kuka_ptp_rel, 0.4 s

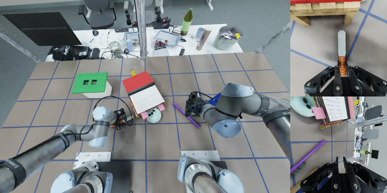R joints 71 -100 122 25 74 75, 439 -307 203, 71 3 -71, 71 3 71, 21. L joints -95 -93 -144 -31 88 61, 326 201 20, 2 -3 -100, -91 -41 0, 21. Camera 181 -34 810, 42 3 -91, -2 -100 -5

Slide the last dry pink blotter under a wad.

R: PTP_REL {A1 -0.90, A2 0.66, A3 -1.09, A4 1.47, A5 -0.40, A6 -0.78}
R: GRIP(21.5)
L: PTP_REL {A1 0.00, A2 -0.02, A3 -0.05, A4 0.07, A5 0.00, A6 0.00}
L: GRIP(0.0)
